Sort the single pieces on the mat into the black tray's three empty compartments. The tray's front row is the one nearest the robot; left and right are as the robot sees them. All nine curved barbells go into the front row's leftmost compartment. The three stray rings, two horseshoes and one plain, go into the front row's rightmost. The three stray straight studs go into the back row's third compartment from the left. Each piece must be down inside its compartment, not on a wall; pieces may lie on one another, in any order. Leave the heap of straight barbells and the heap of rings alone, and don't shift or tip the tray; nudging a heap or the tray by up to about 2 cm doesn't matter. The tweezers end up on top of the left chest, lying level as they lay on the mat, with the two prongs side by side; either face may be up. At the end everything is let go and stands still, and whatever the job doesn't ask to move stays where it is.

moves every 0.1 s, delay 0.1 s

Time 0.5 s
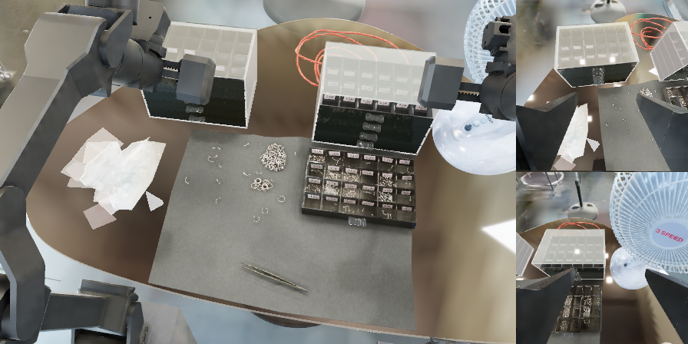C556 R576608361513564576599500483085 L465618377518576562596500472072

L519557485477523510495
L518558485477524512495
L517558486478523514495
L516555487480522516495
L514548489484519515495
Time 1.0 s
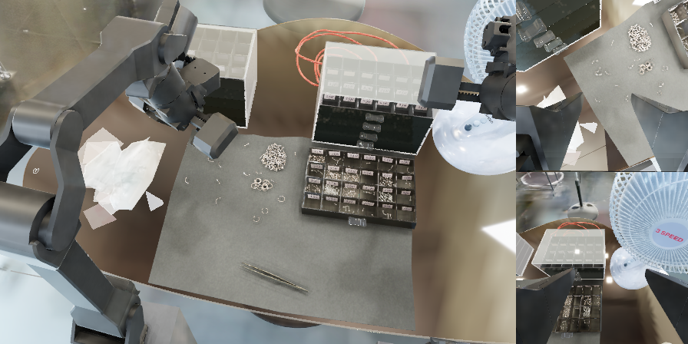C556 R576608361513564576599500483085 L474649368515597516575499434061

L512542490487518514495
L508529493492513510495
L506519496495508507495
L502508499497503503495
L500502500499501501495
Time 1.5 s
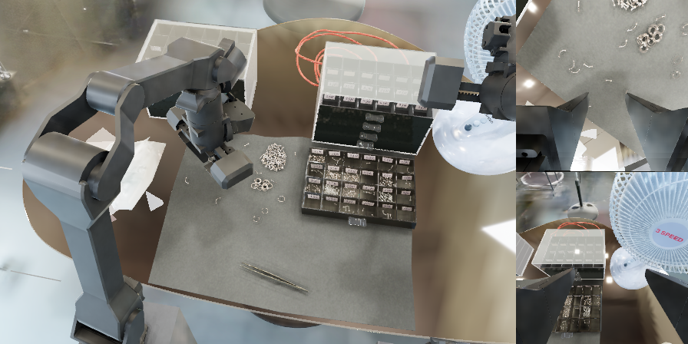C556 R576608361513564576599500483085 L479665364498600497558499419047

L500499500500500500495
L500500500500500500495
L500500500501500500495
L500500501501500500495
L500500500500500500495
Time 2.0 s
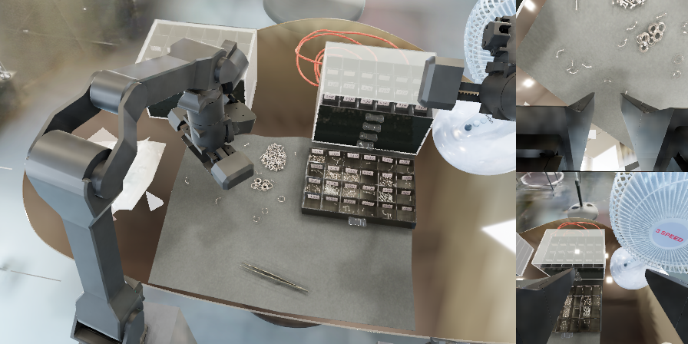C556 R576608361513564576599500483085 L479665364498600497558499419030

L500500500500500500495
hold
L500501500500500500495
L500500500500500500495
hold
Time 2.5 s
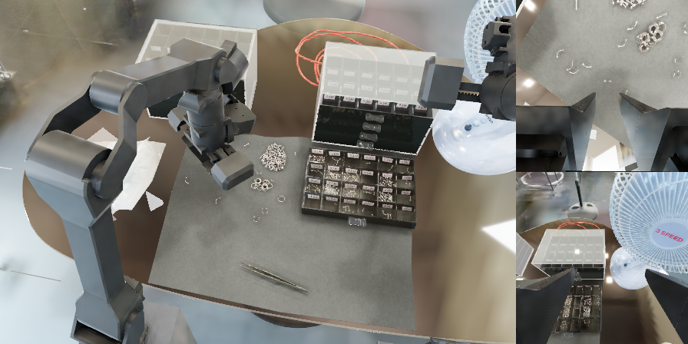C556 R576608361513564576599500483085 L479665364498600497558499419025

hold
hold
hold
hold
L501503500
L502506501
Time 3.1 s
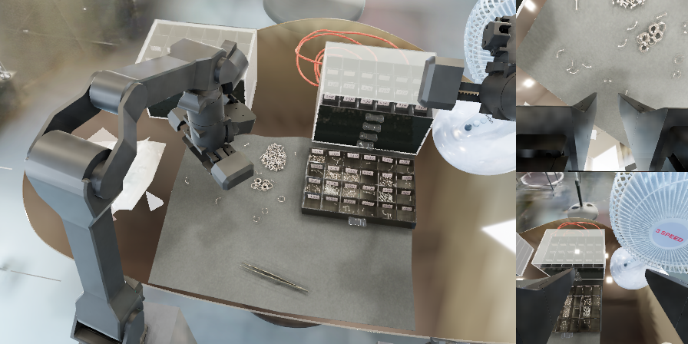C556 R576608361513564576599500483085 L479665364498600497558499419025

L503511501
L504514500
L504516500
L503517500
L502515500
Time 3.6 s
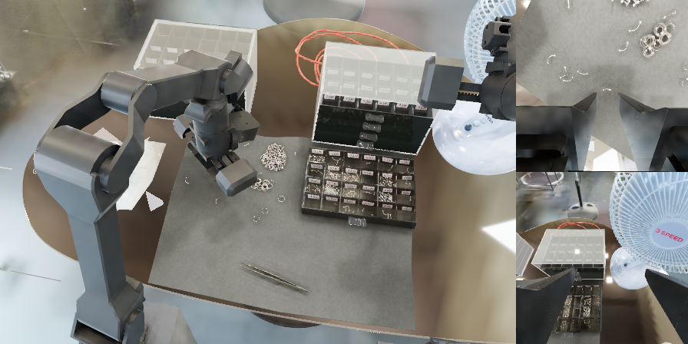C556 R576608361513564576599500483085 L480671364498600497558499418025

L500513500
L500508500
L500504500
L500504499
L500503499
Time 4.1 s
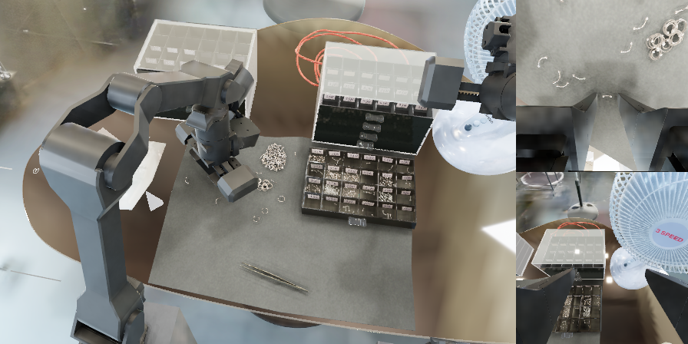C556 R576608361513564576599500483085 L481675364498600498558499418025

L500503499
L500503499
L499503499
L499503499
L499503500
L500503500
L500503499
L499503499
L500503499
L500503499
L499503499
L499503500
L500501500
L500500501
L500500501499501500495
L500501501499501500495
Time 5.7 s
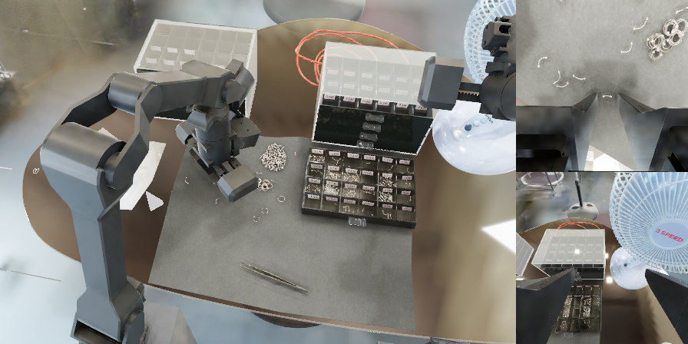C556 R576608361513564576599500483085 L480675364498600497558499418024

L500501501500500500495
L502501499500500500495
L501502499500500500495
L501501499500500500495
L501501499499500499495
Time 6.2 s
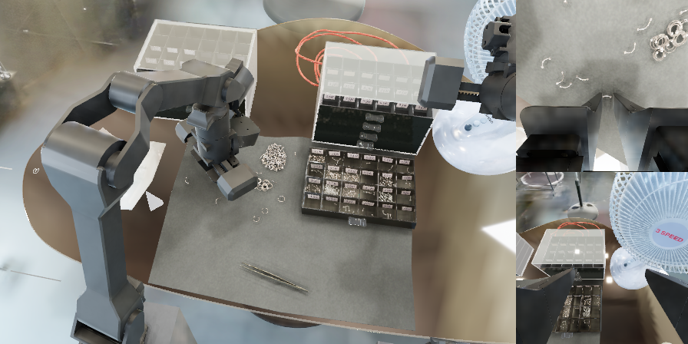C556 R576608361513564576599500483085 L480675365497600498558500418011

L501501499499500500495
L500501499499500500495
L500501499500500500495
L501501499500500500495
L501501499500500500508
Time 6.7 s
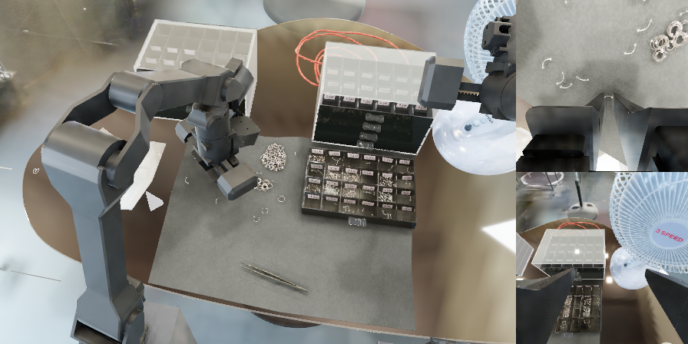C556 R576608361513564576599500483085 L480675365497600498558500418008

hold
hold
hold
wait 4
L500487499
L500473499
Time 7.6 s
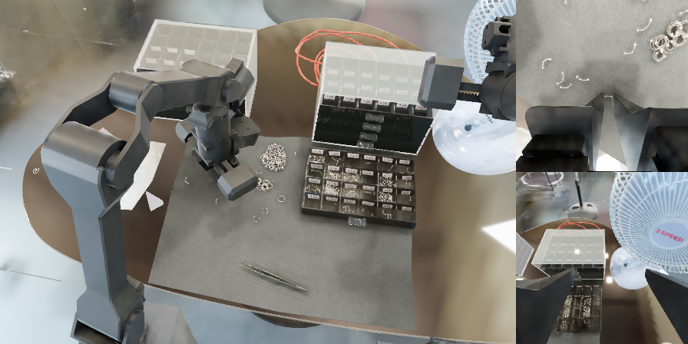C556 R576608361513564576599500483085 L480675365497600498558500418008

L507470499500496500500
L513476497500493500500
L526488493501487500500
L536495490501482500500
L546498487501476500500
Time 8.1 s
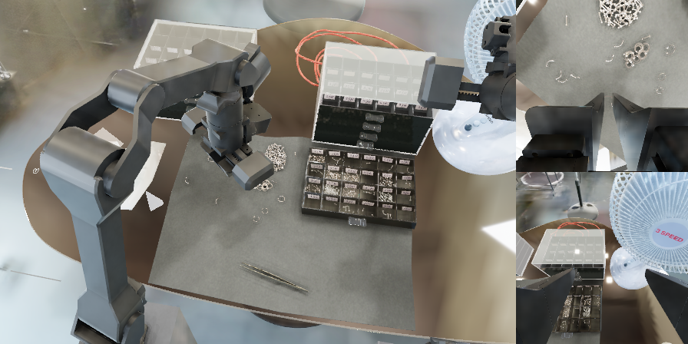C556 R576608361513564576599500483085 L488665362497600497567499426008

L550498487501473500500
L553498486500473500500
L553499485500473500500
L548500487501475500500
L543502489501477500500
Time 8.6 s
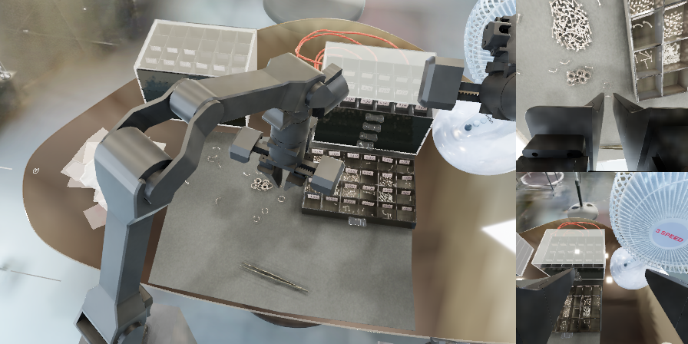C556 R576608361513564576599500483085 L511665355497600497591502458008

L531502492501484500500
L521502495500489500500
L509500499500495500500
L503499500
L500498501
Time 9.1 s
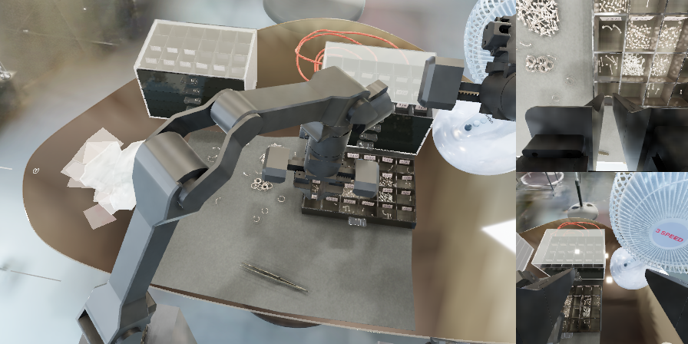C556 R576608361513564576599500483085 L524667351496600497598503483008

hold
L500499502
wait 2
L500502500
L500504499
L499508499
L499510500
L500508500
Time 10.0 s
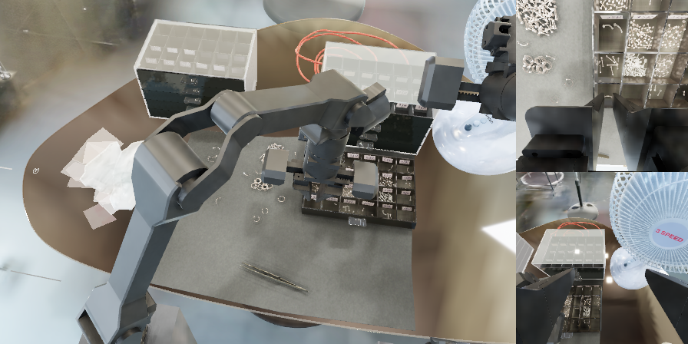C556 R576608361513564576599500483085 L524669350497600497598503483008

L500506500
L500503500
hold
hold
hold
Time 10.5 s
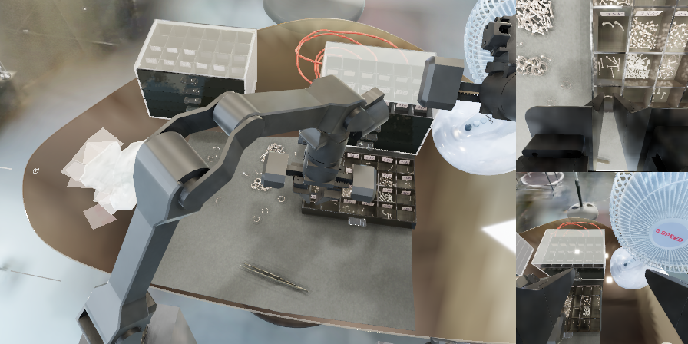C556 R576608361513564576599500483085 L524671350497600497598503483008

hold
L499500500501500500514
L499500500501500500507
L500498500
L500496501
L500488501
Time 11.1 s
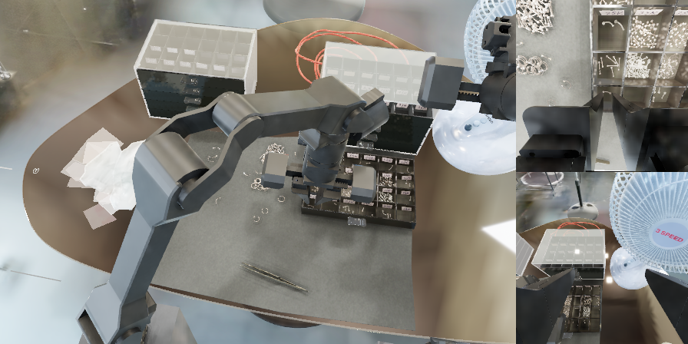C556 R576608361513564576599500483085 L524671350497600498598503483011

L499482500
L496485504500501499500
L491492507500503499500
L478497518500507500509
L467499526500510500509
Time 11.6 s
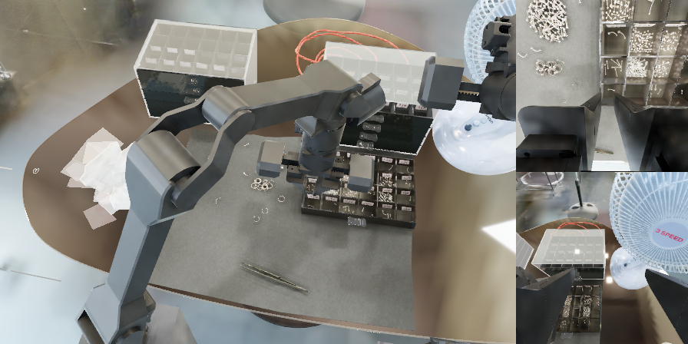C556 R576608361513564576599500483085 L522665353497600498598502480017

L457503534500512500500
L454506537501514500500
L461507531501512500500
L469508524500509500500
L485505512500505500500
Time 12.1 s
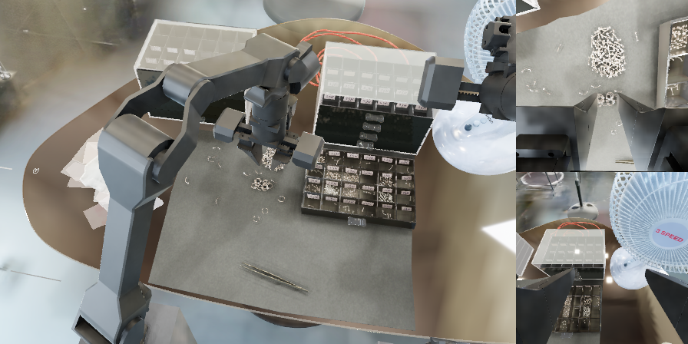C556 R576608361513564576599500483085 L503667369498600497592501461023

L495502504
L501499500
hold
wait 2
L500502499
L500505499
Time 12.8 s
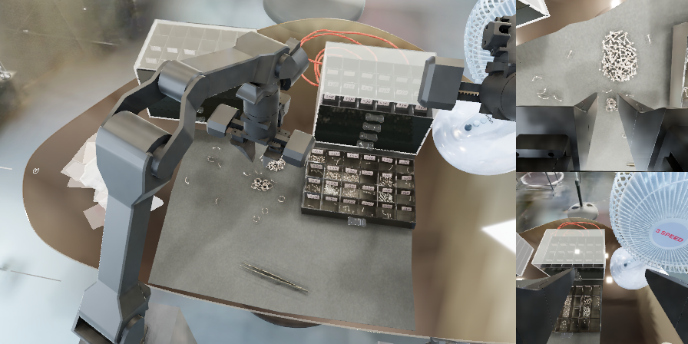C556 R576608361513564576599500483085 L500668371498600497591501458023

L500511499
L500513500
L500514500
L500513499
L500510499
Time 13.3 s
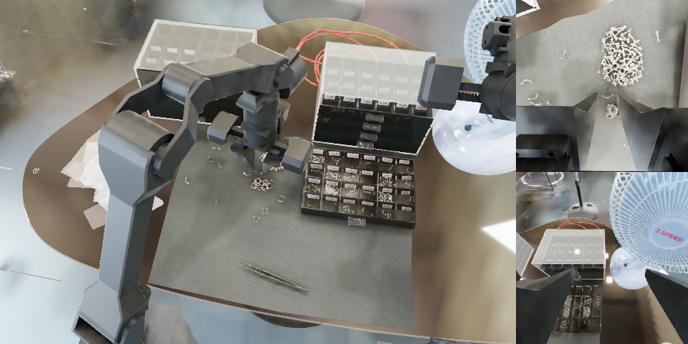C556 R576608361513564576599500483085 L500673370498600497591501458023

L500506500
L500502500500500500495
L500502500500500500495
L499501500500500500495
L499501500500500501495
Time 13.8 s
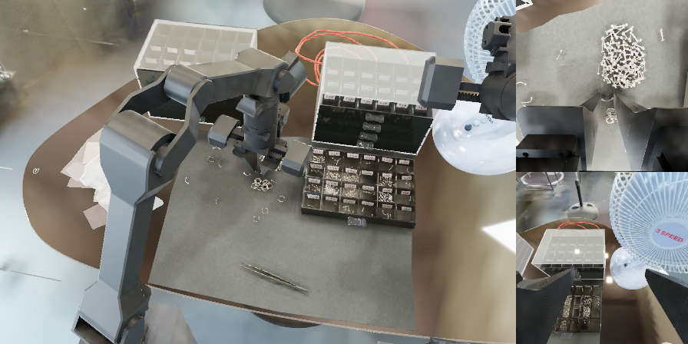C556 R576608361513564576599500483085 L500675370498600497591501458016

L500502500500500501495
L500502500499500500495
L500501500500500500495
L499502500500500500495
L500502499500500500495
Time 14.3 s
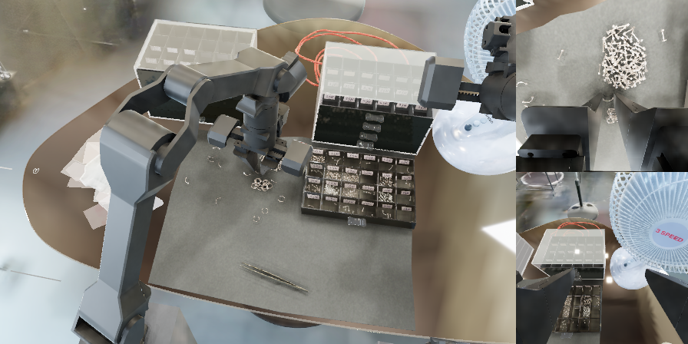C556 R576608361513564576599500483085 L500675370498600498591501458012

L500501499499500500495
L500501499499500501495
L500501500500500501508
hold
hold
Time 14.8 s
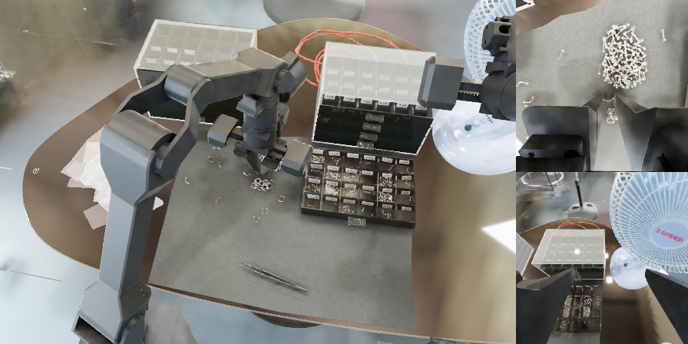C556 R576608361513564576599500483085 L500675370497600498591501458011

hold
hold
L500488499
L500473500
L510471494500497499500
L518477486500494499500
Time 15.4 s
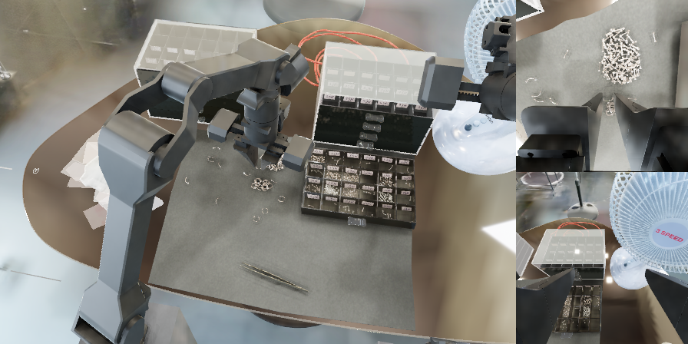C556 R576608361513564576599500483085 L501669370497600497591501458012

L531489475500491500500
L539495470500488500500
L541498468500488500500
L539498470500489500500
L529500477500491500500
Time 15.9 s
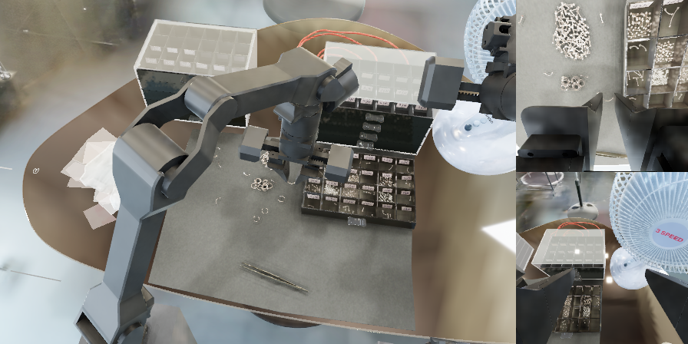C556 R576608361513564576599500483085 L517665357497600497597502474012

L522502483501493500500
L512506491501496500500
L507510496
L501512499
L501512500
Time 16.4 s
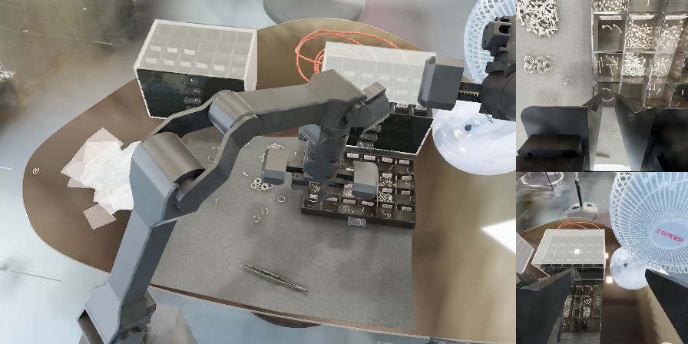C556 R576608361513564576599500483085 L524669350497600498598503482012

L500506500
hold
hold
hold
L500499500500499500514
L500499500500499500507
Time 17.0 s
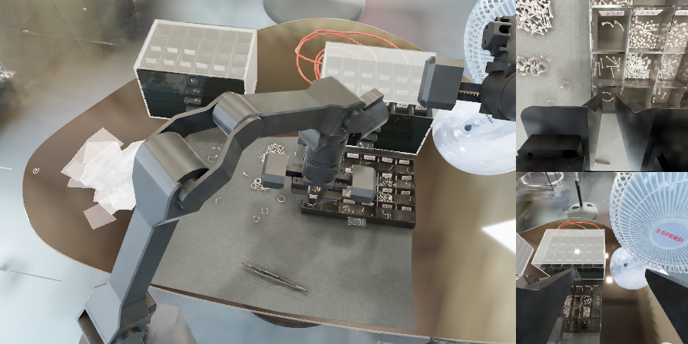C556 R576608361513564576599500483085 L524671350497600498598503482015

L500497500
L500496500
L500489500
L500483500
L495486504
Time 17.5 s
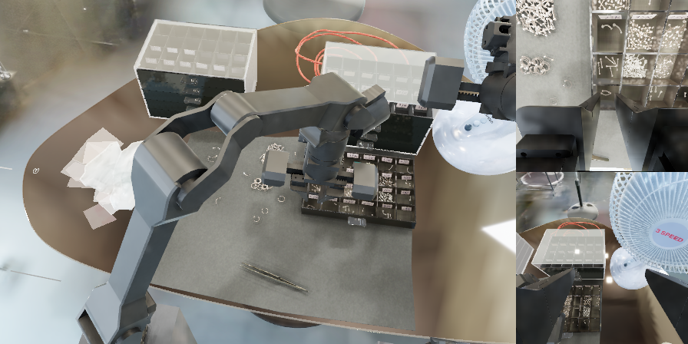C556 R576608361513564576599500483085 L525669351497600498598503483017

L489493507500501500500
L472498517500502500515
L458499524500503500515
L446504531499503500495
L442507534499504500495
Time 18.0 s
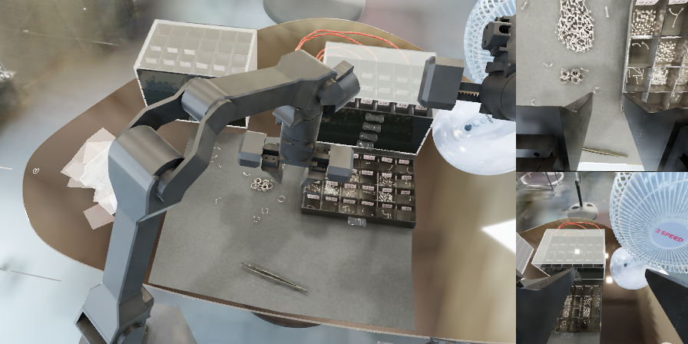C556 R576608361513564576599500483085 L515665357497600498598502481035

L451509529500504500500
L462509522500503500495
L482505510500501500495
L494502503
hold
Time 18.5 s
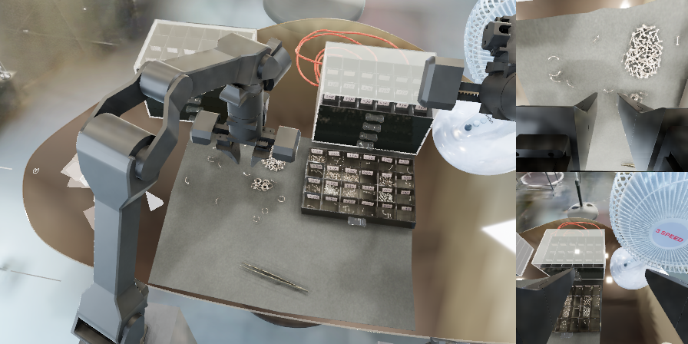C556 R576608361513564576599500483085 L494668370498600497597502475025

L500500499500500500495
hold
hold
hold
hold
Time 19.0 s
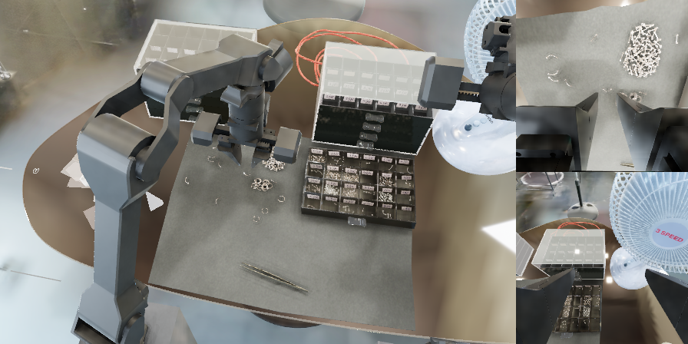C556 R576608361513564576599500483085 L494668369498600497597502475022

hold
L500503500
L501506500
L501510500
L501513500
L500514500
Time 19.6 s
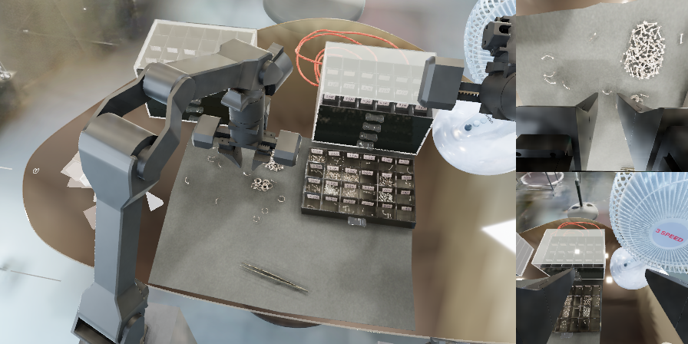C556 R576608361513564576599500483085 L494671369498600497597502475022

L500513500
L500509500
L500505500
L500502500499500500495
L500502500499500500495
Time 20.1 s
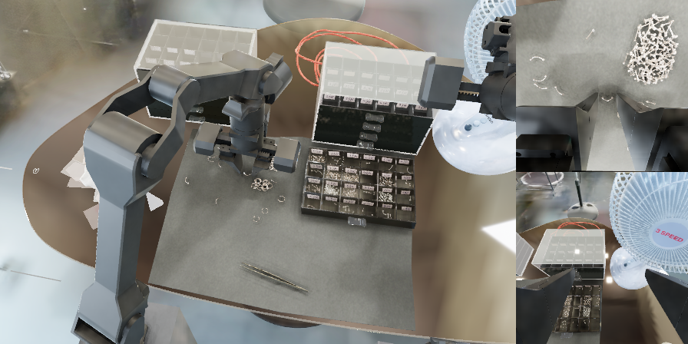C556 R576608361513564576599500483085 L495675369498600497597501475021

L500502500500500500495
L499501500500500500495
L499502500500500501495
L500501500500500501495
L500501500500500500495
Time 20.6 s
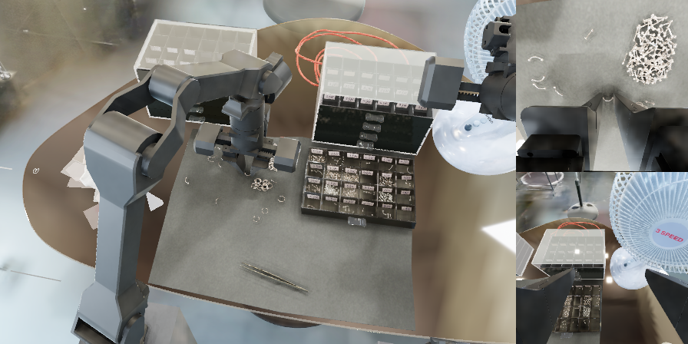C556 R576608361513564576599500483085 L495675369498600497597501475012

L500501500500500500495
L500501500500499500508
hold
hold
hold
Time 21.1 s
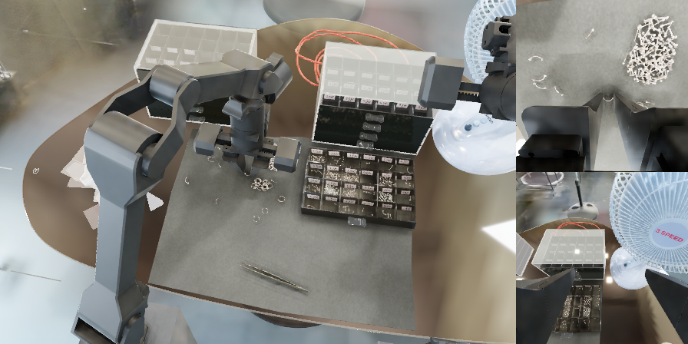C556 R576608361513564576599500483085 L495675369498600497597501476011

L500487500
L500473500
L511472494
L522478487500499500500
L538489477500497500500
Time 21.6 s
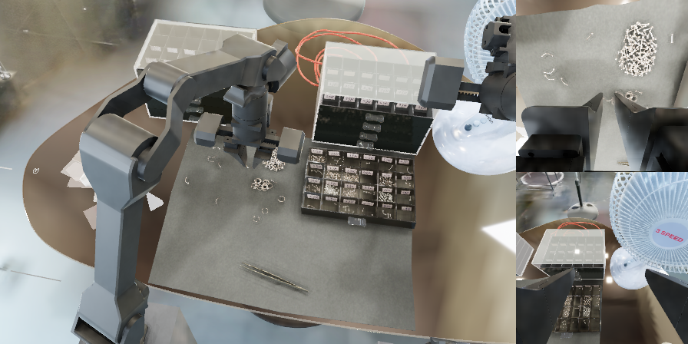C556 R576608361513564576599500483085 L497667368498600497597502476012

L547494472500496500500
L550498471501497499500
L547499473501497499500
L536501478
L528502484500498500500
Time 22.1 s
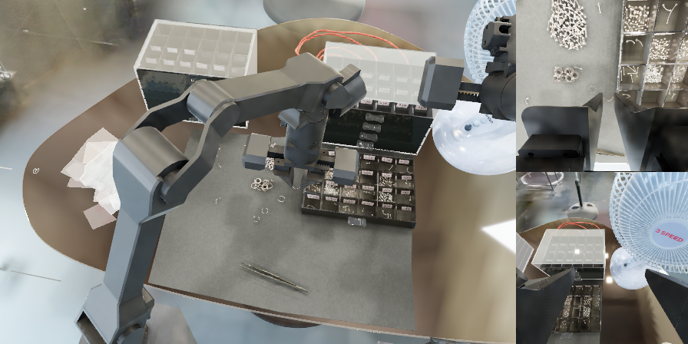C556 R576608361513564576599500483085 L517665355497600498598502480012

L515507492
L508511496
L502513499
L501512500
L500506500
